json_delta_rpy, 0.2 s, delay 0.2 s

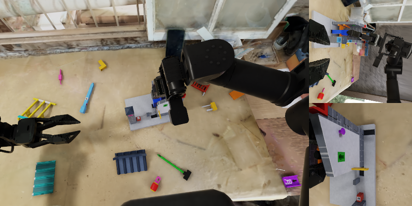R 466 -36 103, 26 5 -96, -17 99 0, 31. L 335 255 171, 10 -98 -14, -99 -11 5, 29. Camera 164 16 718, 40 -3 -91, -7 -100 0

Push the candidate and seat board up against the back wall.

{"right": {"position": {"x": -3.3, "y": -0.4, "z": 11.9}}}
